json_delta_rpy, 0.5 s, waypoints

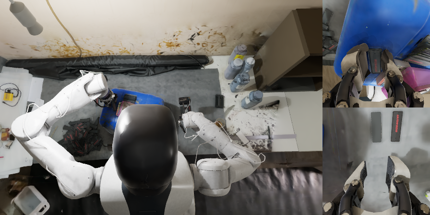R 361 -220 94, 37 3 -93, 8 -100 -1, 33. L 417 211 244, 2 -12 -99, 25 -96 12, 20. Camera 11 -43 1351, 31 -2 -95, -3 -100 1

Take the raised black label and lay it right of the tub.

{"right": {"position": {"x": -0.3, "y": -0.1, "z": 0.1}, "rotation": {"roll": 0.0, "pitch": 0.0, "yaw": -0.1}, "grip": 0.29}, "left": {"position": {"x": -1.0, "y": -1.2, "z": 1.0}, "rotation": {"roll": -0.2, "pitch": 0.2, "yaw": 0.0}, "grip": 0.09}}
